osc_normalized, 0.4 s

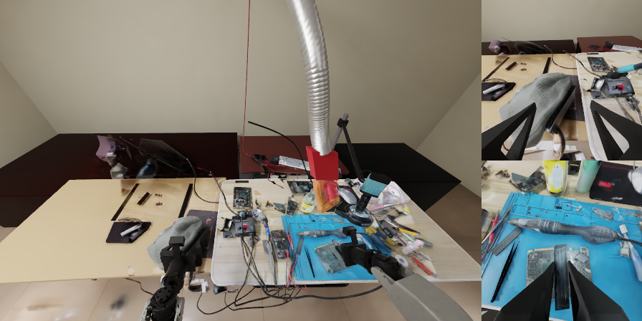R 460 -386 71, 64 9 -76, 17 -99 2, 22. L 441 259 172, 92 3 -40, 3 -100 -2, 89. Base. Camera 152 63 812, 78 -2 -63, -2 -100 1

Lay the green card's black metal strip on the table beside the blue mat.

[0.220, 0.381, 0.007, 0.019, -0.100, -0.106, 0.60, 0.000, 0.000, 0.000, 0.000, 0.000, 0.000, -0.98, 0.000, 0.000, 0.000]
